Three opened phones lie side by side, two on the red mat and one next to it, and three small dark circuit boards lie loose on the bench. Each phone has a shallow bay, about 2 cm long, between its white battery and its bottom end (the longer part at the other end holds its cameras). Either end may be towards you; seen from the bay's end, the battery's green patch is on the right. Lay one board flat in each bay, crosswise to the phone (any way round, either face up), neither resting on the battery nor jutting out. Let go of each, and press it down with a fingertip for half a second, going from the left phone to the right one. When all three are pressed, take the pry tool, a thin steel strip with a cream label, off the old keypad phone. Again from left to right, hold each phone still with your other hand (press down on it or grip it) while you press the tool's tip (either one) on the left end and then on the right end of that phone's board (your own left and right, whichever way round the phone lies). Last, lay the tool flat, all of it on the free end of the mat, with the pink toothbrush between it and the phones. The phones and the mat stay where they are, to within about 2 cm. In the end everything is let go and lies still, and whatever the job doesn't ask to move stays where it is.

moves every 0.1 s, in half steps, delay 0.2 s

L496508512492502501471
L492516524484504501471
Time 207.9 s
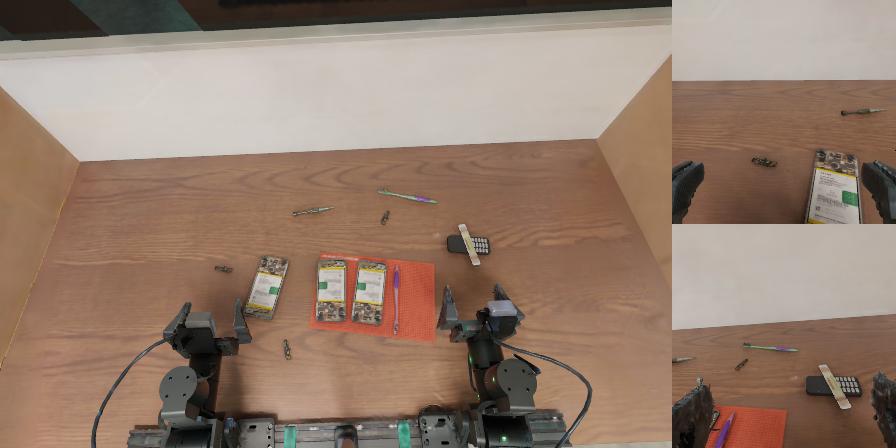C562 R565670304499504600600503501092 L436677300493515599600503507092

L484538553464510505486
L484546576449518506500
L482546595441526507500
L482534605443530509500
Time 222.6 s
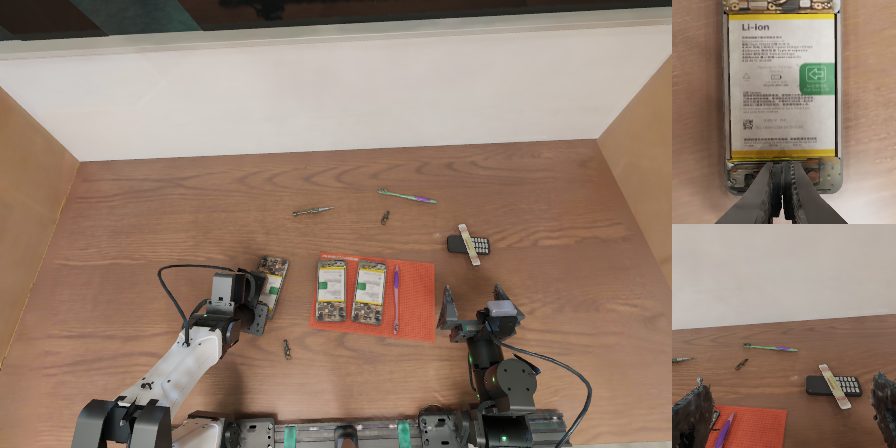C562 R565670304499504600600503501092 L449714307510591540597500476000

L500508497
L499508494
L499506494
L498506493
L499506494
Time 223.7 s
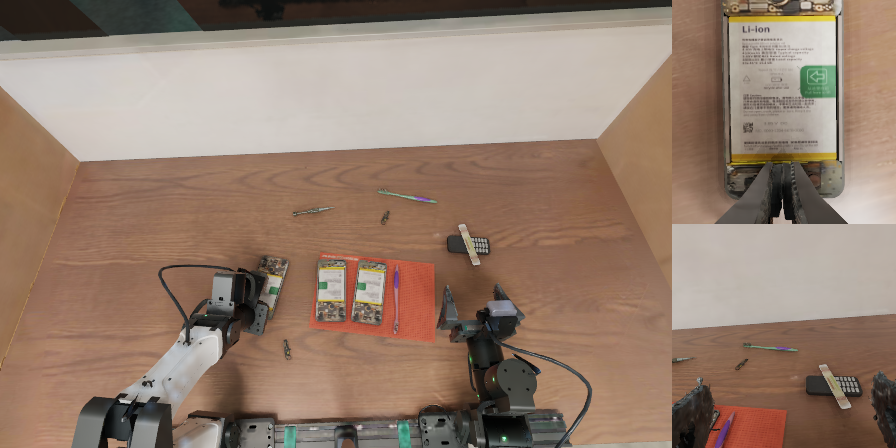C562 R565670304499504600600503501092 L449714307510591540597500476000

L499504494
L499504494
L499504494
L499504494
L499504494
L499504494
L499504494
L499504494
L499504494
L499504494
L499504494
L499504494
L499504494
L500488500503500500500
L499472507510500500500
L502456514518500499500
L502440524524500498500
L510442520523512500540
L518454509519522502540
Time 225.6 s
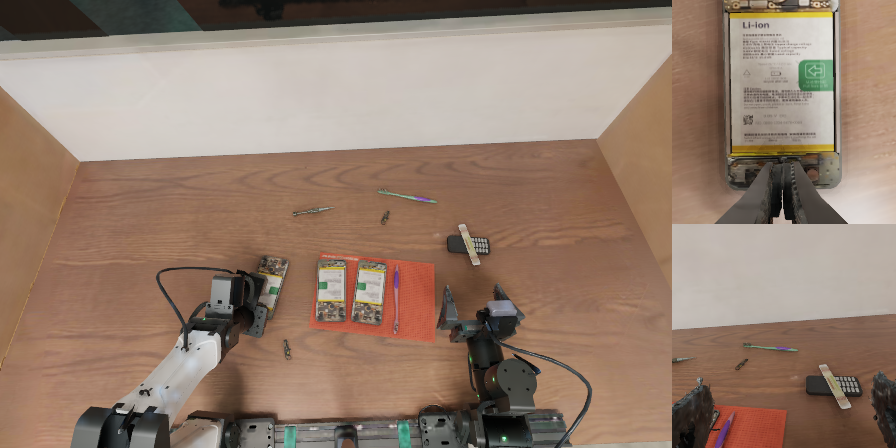C562 R565670304499504600600503501092 L449712307510590543597501476000

L533460493518546503540
L546462477518566506523
L555460472521582509512
L563460471524590508500
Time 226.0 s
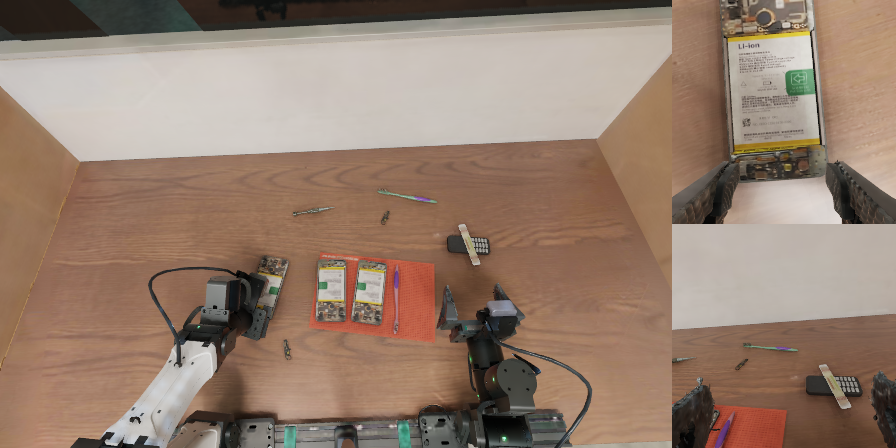C562 R565670304499504600600503501092 L451708304516588545593503462060

L567464469524594508500
L570470466524596508500
L570476466524594508500
L568478464525592507500
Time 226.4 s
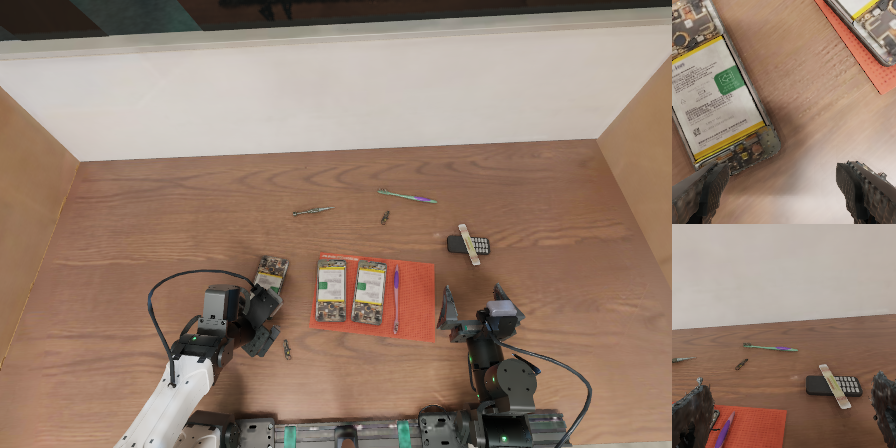C562 R565670304499504600600503501092 L459706297530587539569508428062

L559488467516576505500
L550494468510558503500
L536498480506538502500
L524500488503522500500
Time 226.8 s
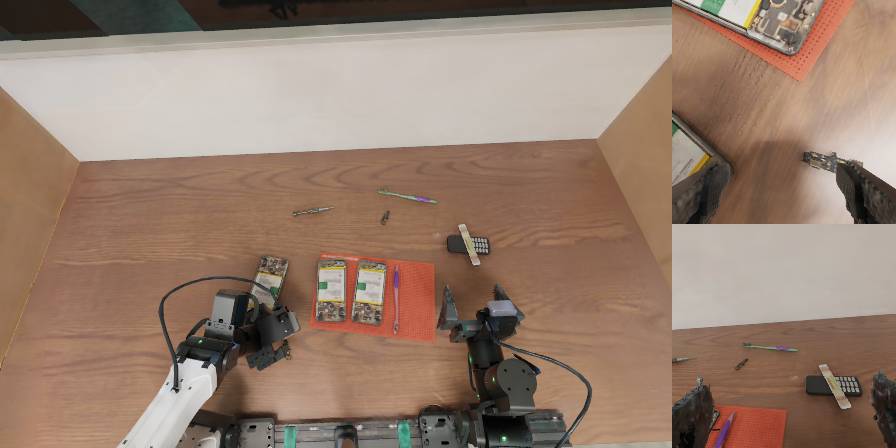C562 R565670304499504600600503501092 L466707290541587529537513408062

L517496498501512498500
L516490502504510498500
L515486507505508496500
L514484508506508495500
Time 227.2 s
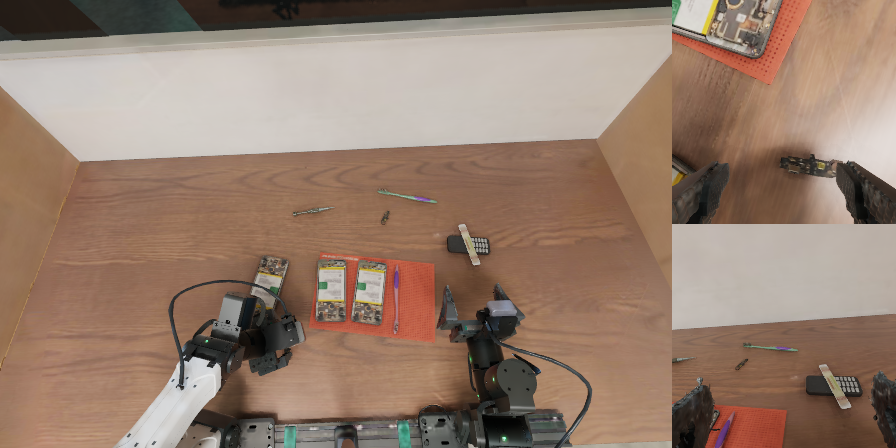C562 R565670304499504600600503501092 L468709288541588524531512406062

L514484508506508495500
L514484508508508496500
L511484509507506498500
L508484509507504498500
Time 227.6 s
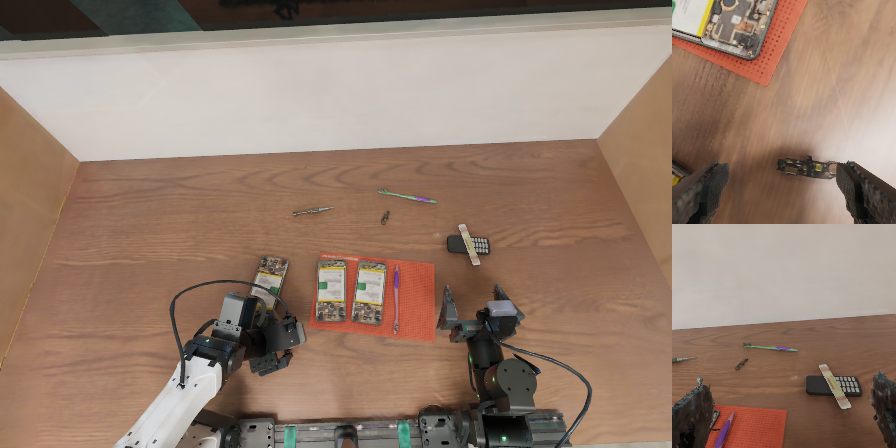C562 R565670304499504600600503501092 L468709288542588524530511405062

L507486511507502498500
L506486512507500498500
L504488511
L503490510
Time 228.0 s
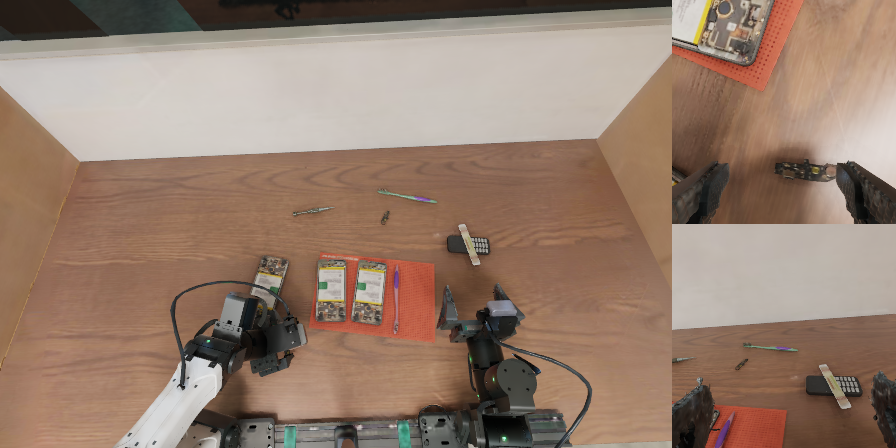C562 R565670304499504600600503501092 L469709288543587524528512405062

L502492507
L500496503
hold
hold
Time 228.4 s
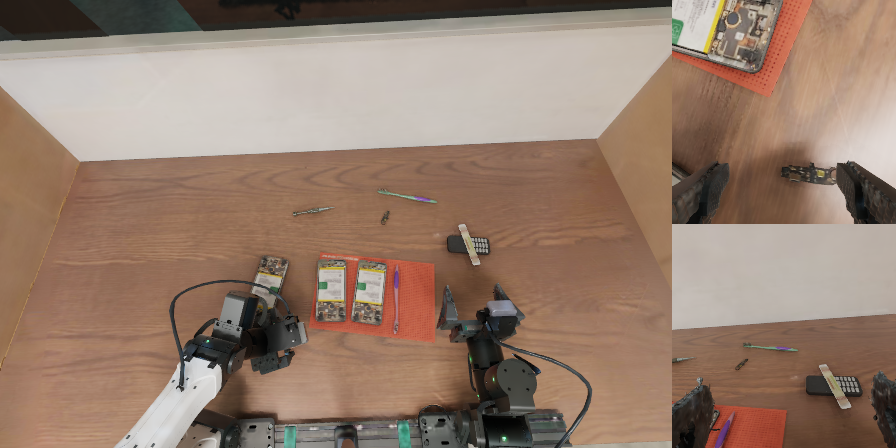C562 R565670304499504600600503501092 L470707289543586526528514405062

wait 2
L498510496493502502500
L499520492488504503500
L498532483484504505500
L497536478481504505500
L497534478481506505500
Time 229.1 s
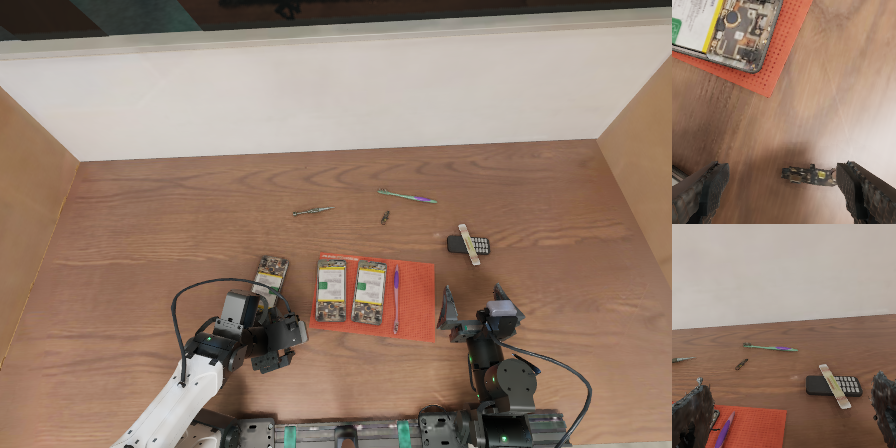C562 R565670304499504600600503501092 L469709288543588522528511405062

L498532480484506505500
L499522484489506504500
L498518486490504503500
L498518486490504503500
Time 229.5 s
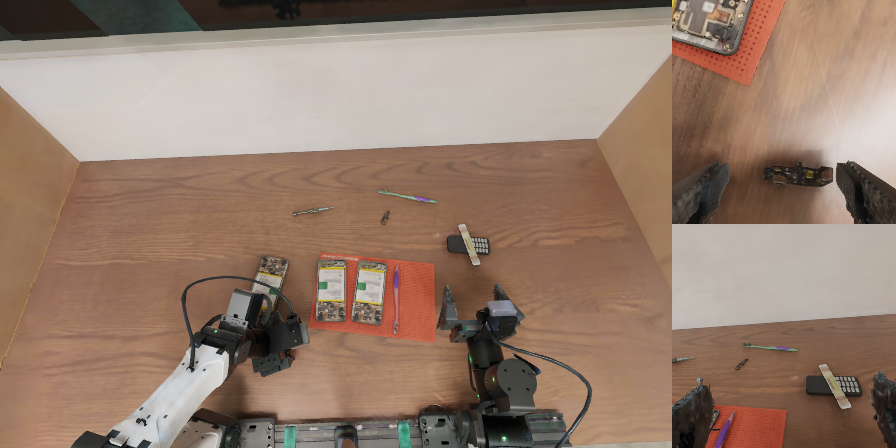C562 R565670304499504600600503501092 L469713286541590515527504404062

L497522485488504503500
L497516488490504503500
L499514489492504501500
L499512489493502502500
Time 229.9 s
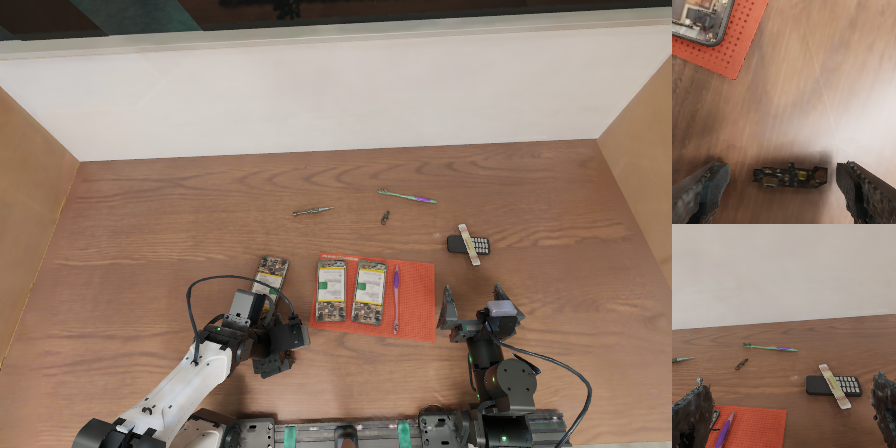C562 R565670304499504600600503501092 L469715285540591511526500403062

L499512489493502502500
L497510490494502501500
L497510490
L496508492
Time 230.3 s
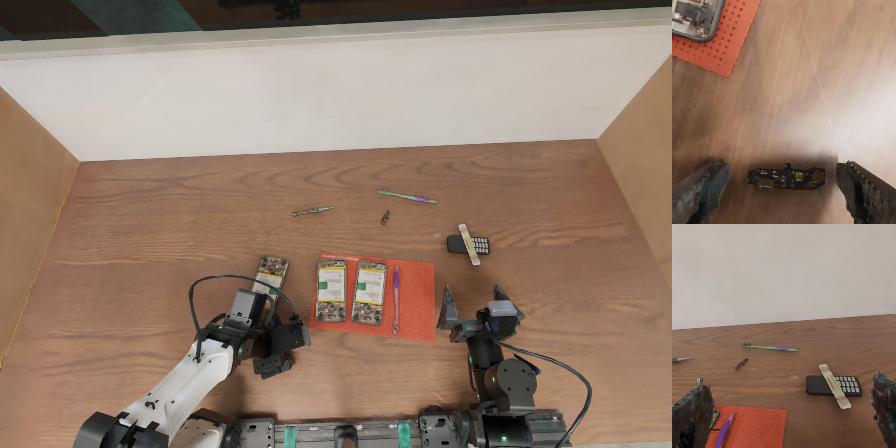C562 R565670304499504600600503501092 L469716285540591510526499403062

L497508490
L497508490
L498506493
L498506493
L498504493
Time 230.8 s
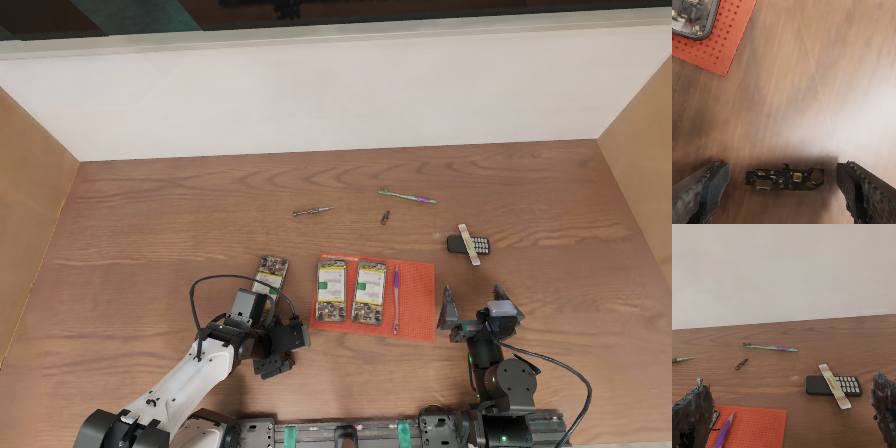C562 R565670304499504600600503501092 L469716284540591509525498403062

L498504493
L499504494
L499504494
L499504494
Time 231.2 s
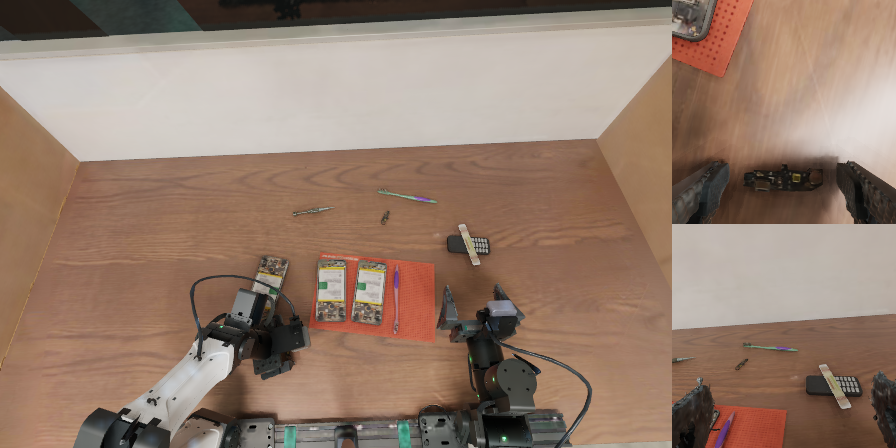C562 R565670304499504600600503501092 L469716284540591509525499403062

L498504496
L498504496
L498504496497500500478
L498504496499500502478
L498504496499500502490
L497504498
L495504496
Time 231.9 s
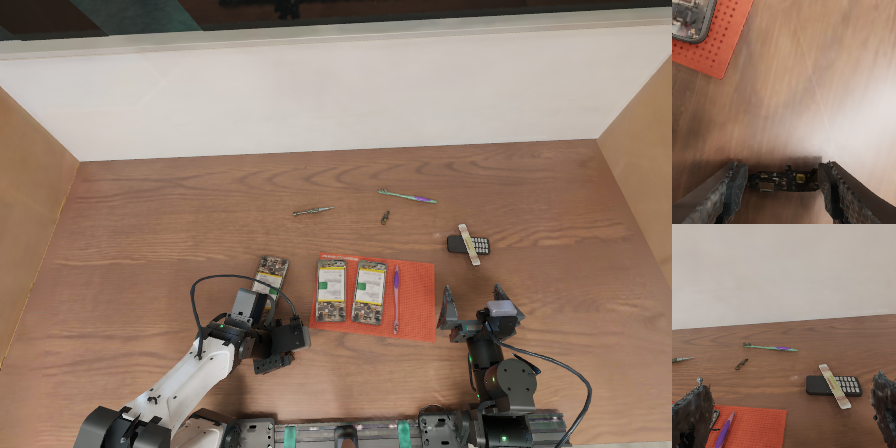C562 R565670304499504600600503501092 L469716284540591508524498403041

L495504496
L497502498
L497502498
L497498500502500501500
L498494503504500501500
L503470515517498498500
L506448528529498492500
L518438552530480490500
L529442563523464490500
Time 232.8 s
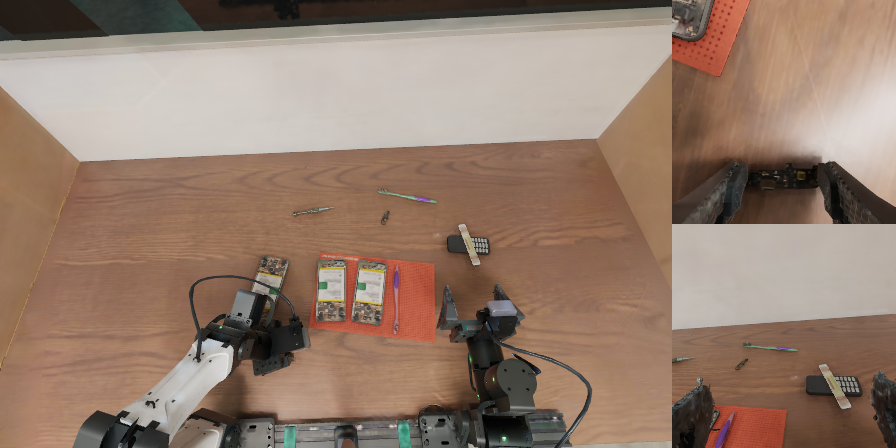C562 R565670304499504600600503501092 L469714285541590513524503403041

L541450577510442490500
L549446594504424488500
L551444608498410486500
L549448609497402485500
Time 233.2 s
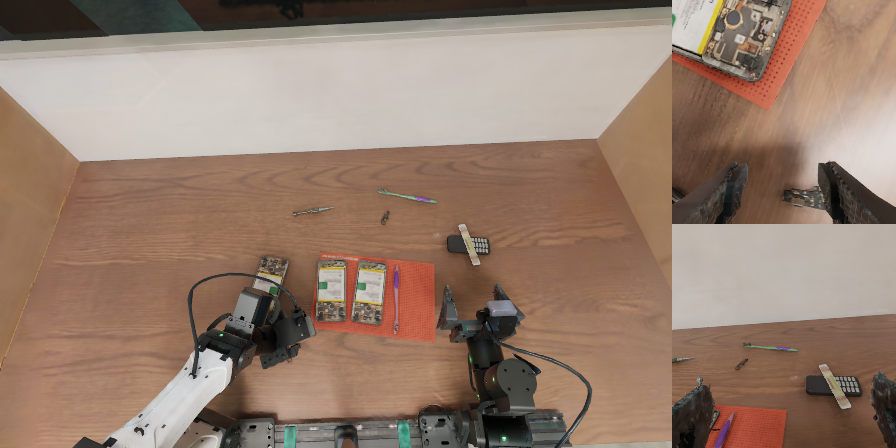C562 R565670304499504600600503501092 L475708293539588527542509410041

L547454610497398485500
L548458611499398484500
L547464612501398483500
L549468614503398482500
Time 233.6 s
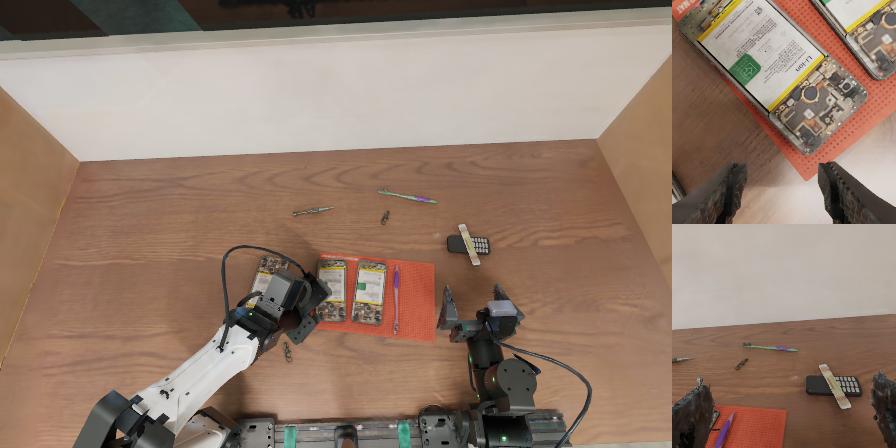C562 R565670304499504600600503501092 L484706306527589536576503435041

L548472608505400484500
L546476601504404485500
L535488583505426491500
L526500568505446494500
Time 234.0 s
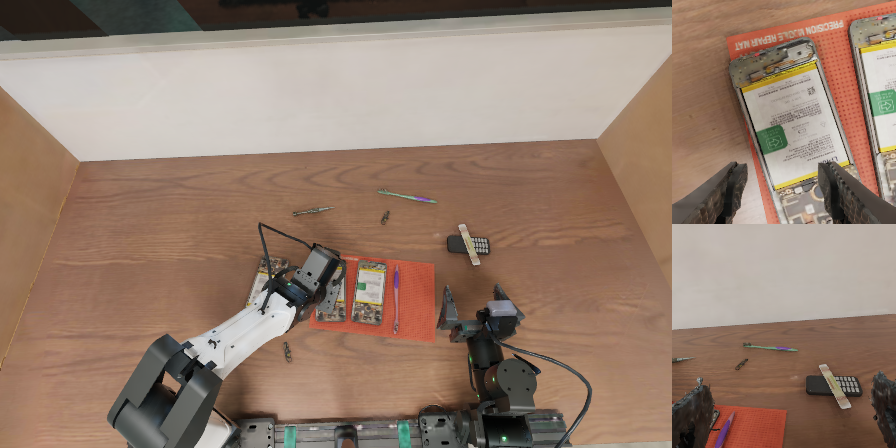C562 R565670304499504600600503501092 L491706321511590541597500476041

L516500545505466496500
L513496533507480498500
L512484524510488497500
L514476524510492497500
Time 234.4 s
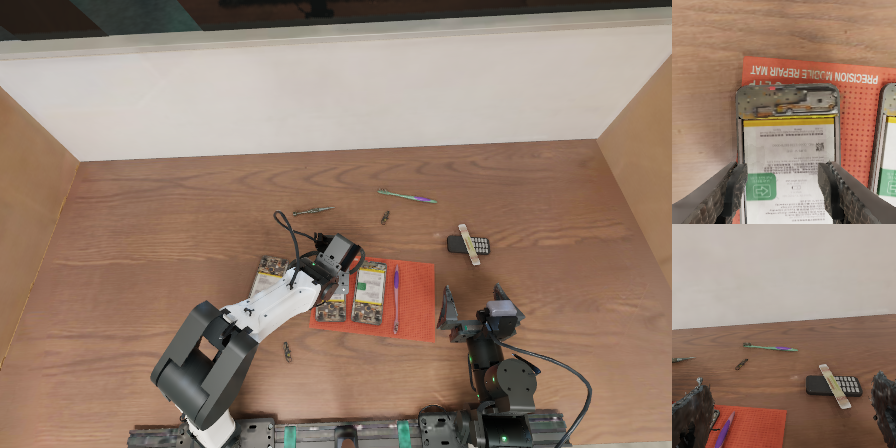C562 R565670304499504600600503501092 L493711326502592540600500496041

L514474524510494497500
L516474522511496496500
L514476521510496497500
L514476521510496497500
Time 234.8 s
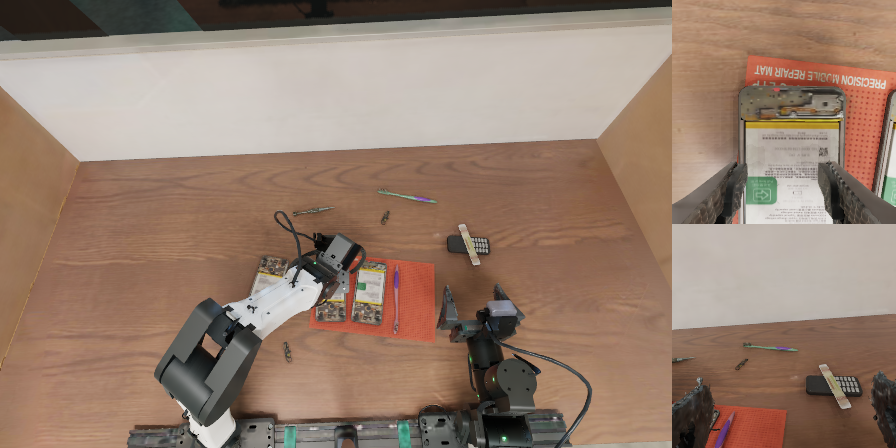C562 R565670304499504600600503501092 L493711326501592540600500498041

L514480518510498497500
L507488511506498499500
L504494505
L502496504
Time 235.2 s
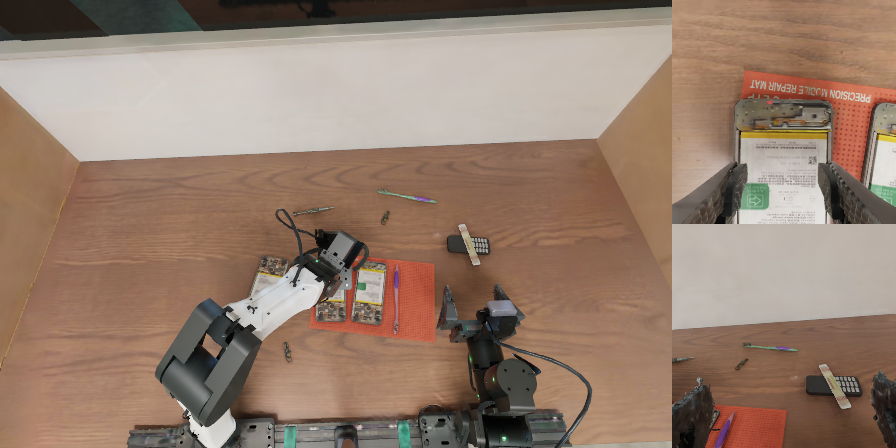C562 R565670304499504600600503501092 L494708328501590543600499499041

hold
hold
hold
L496498492502508501522
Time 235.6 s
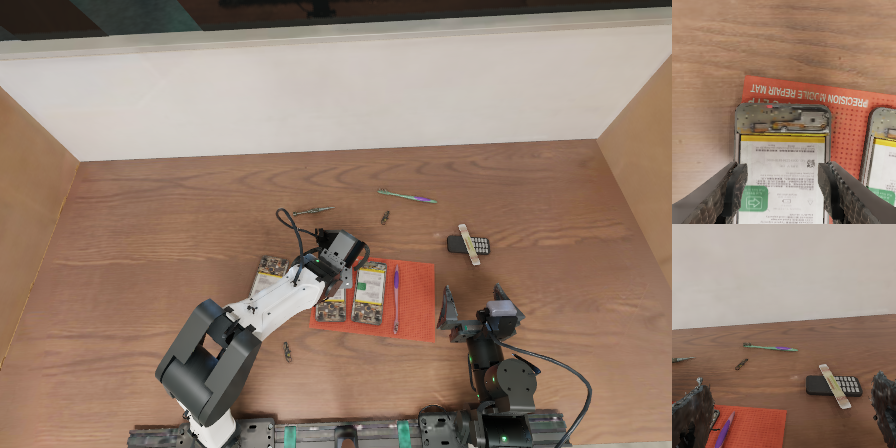C562 R565670304499504600600503501092 L494708329501590544600499500041

L491496485503516502522
L476492459506538505510
L460484434508558509500
L454470422510572510500
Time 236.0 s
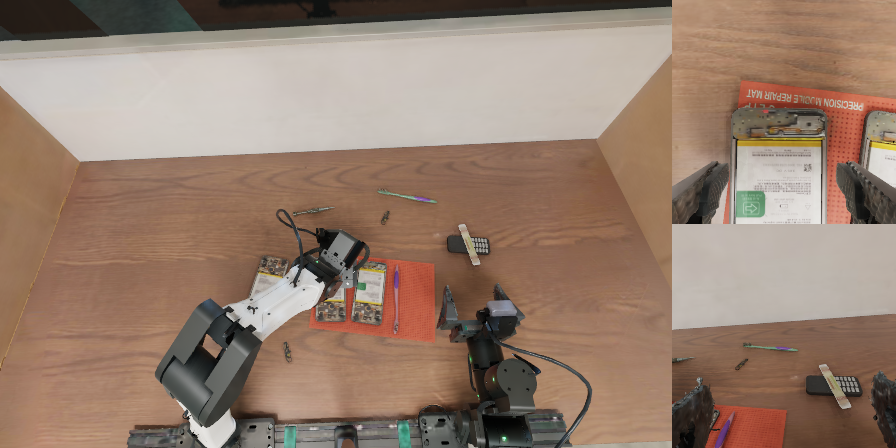C562 R565670304499504600600503501092 L494709328503589546600500495062

L457466421510582510500
L454476419510584510500
L455486417510588510500
L461496414511590511500
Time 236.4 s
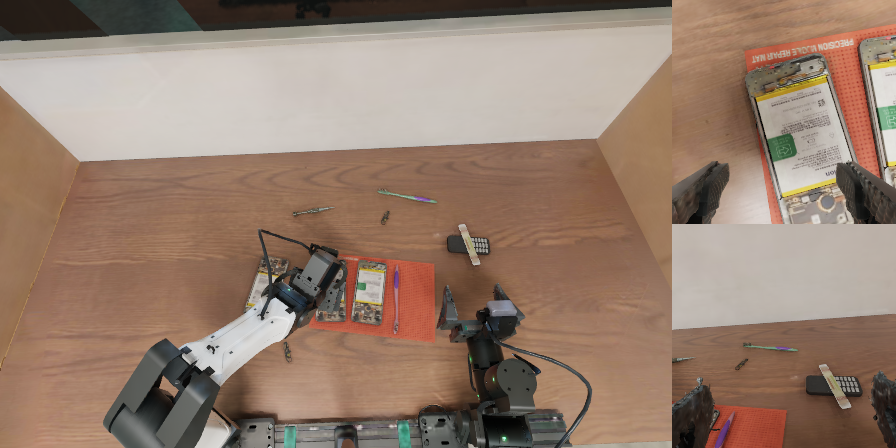C562 R565670304499504600600503501092 L486703317515586549592506462062

L463502413511592511500
L465506412513592510500
L466510410511594509500
L468514407509592507500
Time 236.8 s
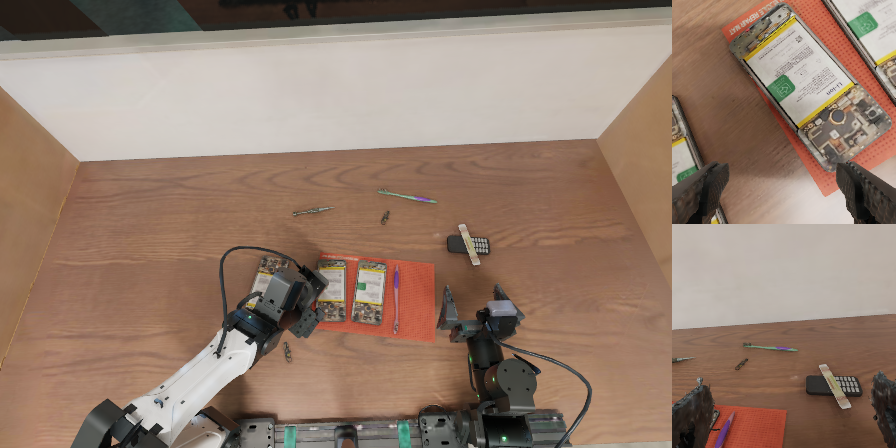C562 R565670304499504600600503501092 L478702305529585545570514430062

L474514409509588505500
L483518421504570501500
L491524433498554499500
L499524449495536496500
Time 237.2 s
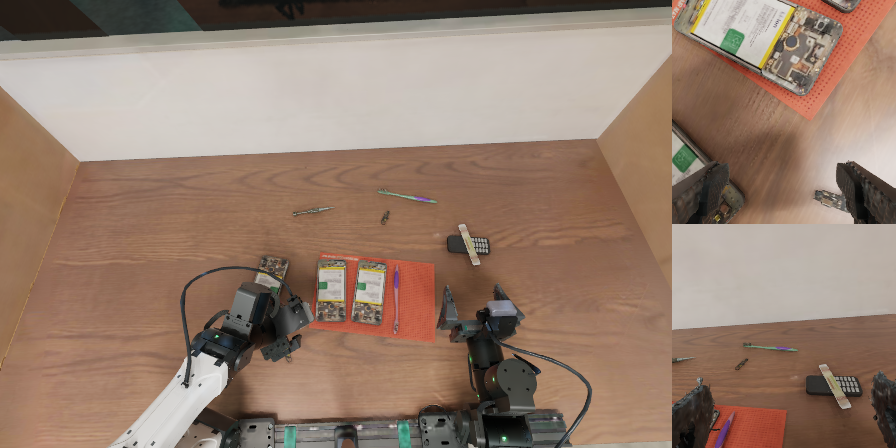C562 R565670304499504600600503501092 L471704294538586534539518410062

L502522461494522495500
L505516471495514494500
L502514474492508494500
L503512477492506494500
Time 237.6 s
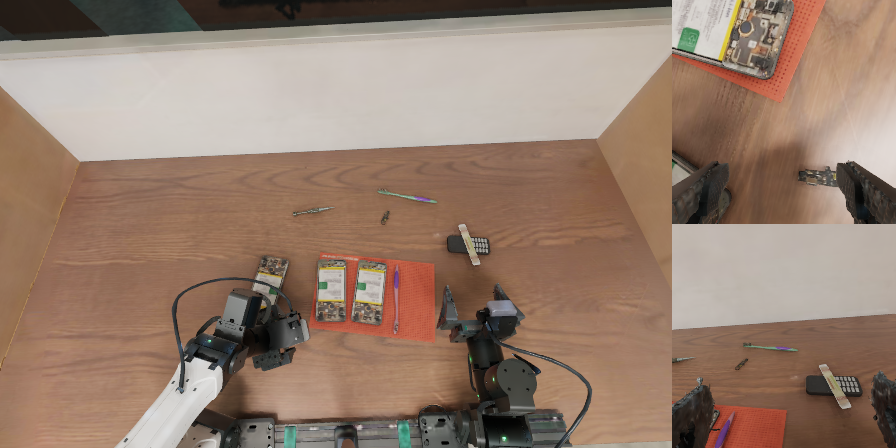C562 R565670304499504600600503501092 L470706290541587528527518405062

L503512477492506494500
L502512478494504495500
L502510478495504494500
L502508481495504494500
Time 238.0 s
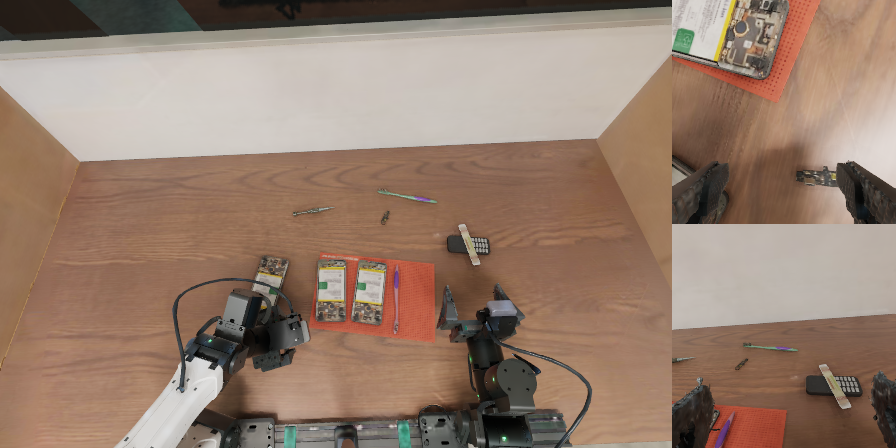C562 R565670304499504600600503501092 L470706290542587527526517405062

L503502490498504496500
L504498495
hold
hold
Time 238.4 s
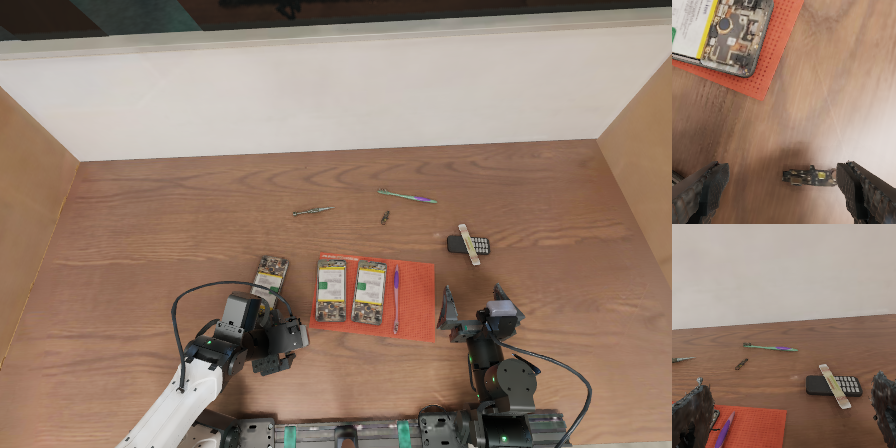C562 R565670304499504600600503501092 L471707287544586524525514404062

hold
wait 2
L498512496494496501500
L497522490488494503500
L497530485482492504500
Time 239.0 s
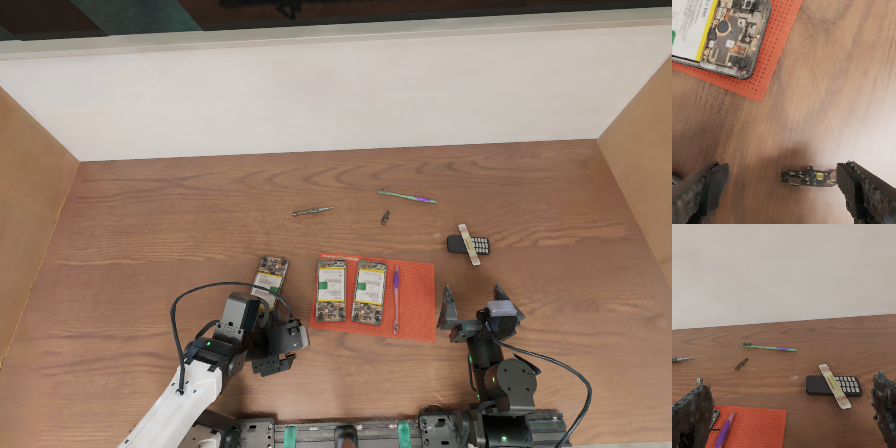C562 R565670304499504600600503501092 L471707287544586524525514404062

L497534485481490505500
L495532486484490505500
L497526490486492505500
L498518496491494505500
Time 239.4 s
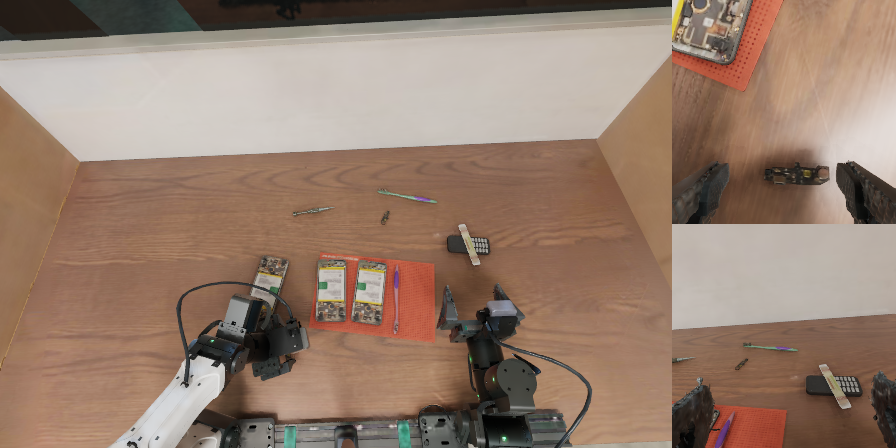C562 R565670304499504600600503501092 L470712284542589517527506404062

L498516499492496504500
L497518498491496505500
L498518496491498505500
L497512500495498504500
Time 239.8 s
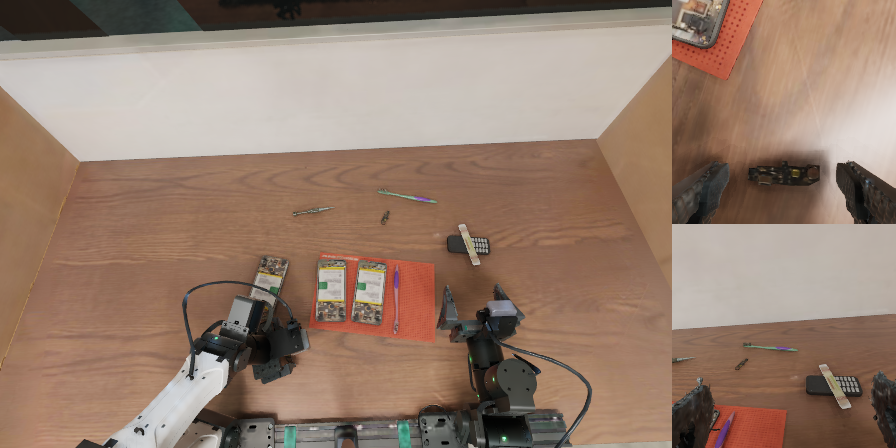C562 R565670304499504600600503501092 L469714282541590513528501404062

L499510502496498505500
L499510502496498505500
L499510502
L499506504
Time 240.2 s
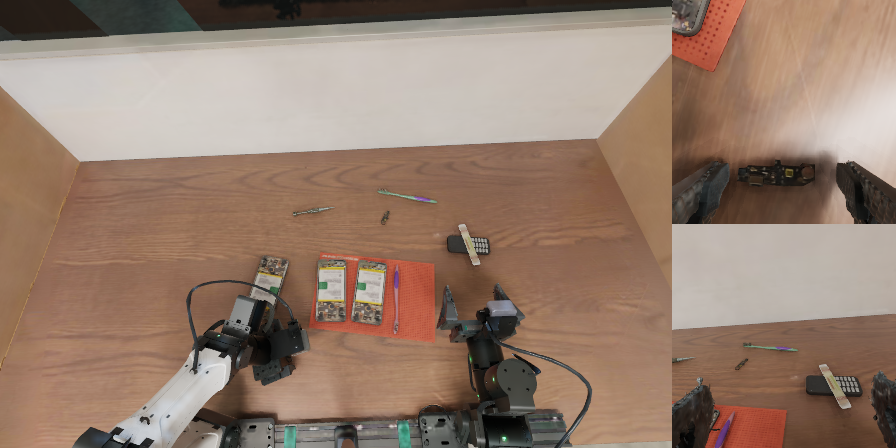C562 R565670304499504600600503501092 L469716282540591510529498404062

L499504504
L499504504
L499504504
L499504504
L499504504
L498504503
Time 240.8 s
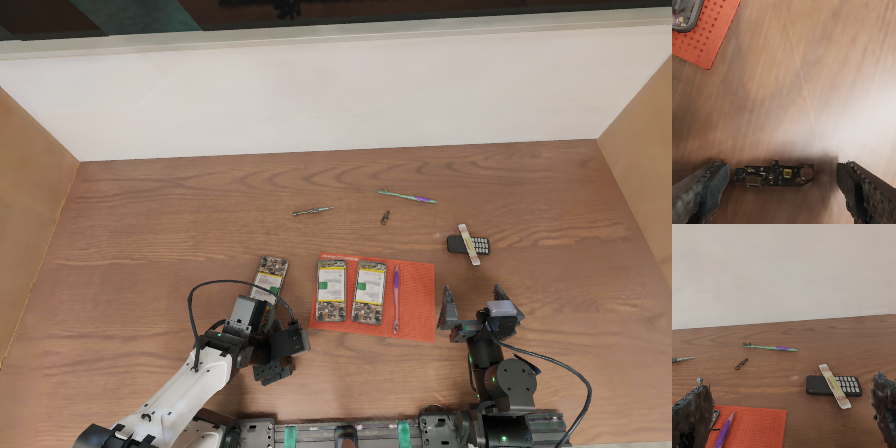C562 R565670304499504600600503501092 L469716282540591510529498404062

L498504503
L498504503
L498504503
L496504502
L496506502
L496506502502498504500
L497506500505498504500
L496506499504498505500
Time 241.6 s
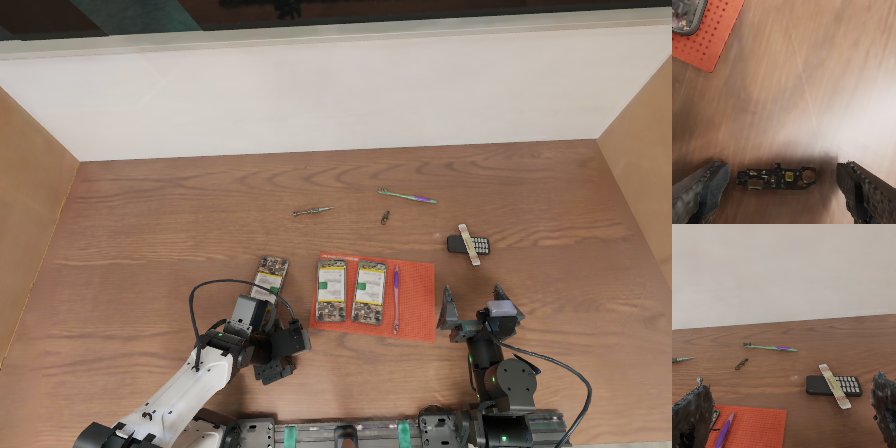C562 R565670304499504600600503501092 L469716282540591510529498404062

L494506495504498505500
L494506495
L494506495
L494504495
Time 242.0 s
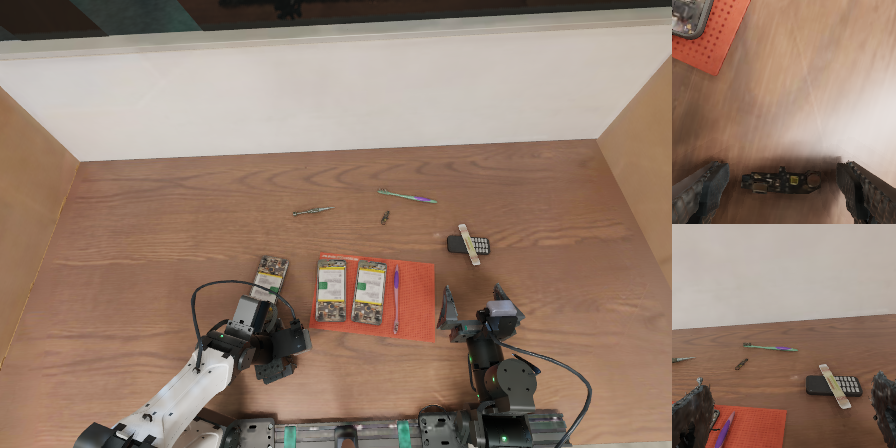C562 R565670304499504600600503501092 L470716283539591513529501404062

L494504495
L495504496
L495504496
L497504498
